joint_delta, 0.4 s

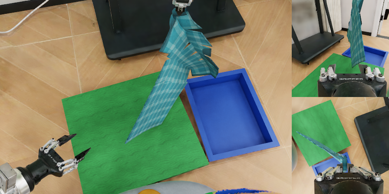R joints 90 81 -126 83 85 -40 -59, 530 -152 698, 22 -6 -97, 91 -34 22, 12. L joints 91 -38 -35 -115 -31 11 41, 387 153 391, 50 -77 -40, -84 -54 -1, 61. Camera 65 40 1208, 46 -11 -88, -24 -97 0

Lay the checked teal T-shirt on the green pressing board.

R500500500500500500500488 L549417568426573507382499
